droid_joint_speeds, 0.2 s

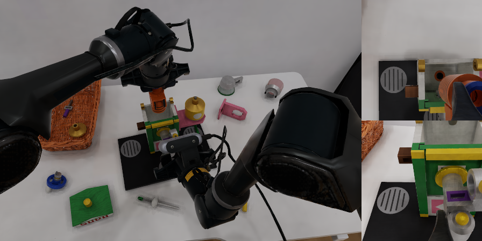R joints 55 130 -45 43 -59 -7, 342 -27 137, 85 26 -46, 28 -96 -3, 47. L joints -42 129 -115 25 61 -61, 451 7 254, 45 4 -89, 13 -99 2, 26. Camera 8 -5 695, 60 -7 -80, -11 -99 0

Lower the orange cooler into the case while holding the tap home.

[0.00, 0.02, -0.03, 0.03, -0.01, -0.02, 0.54, -0.02, 0.01, 0.03, 0.06, -0.02, -0.03, 1.00]
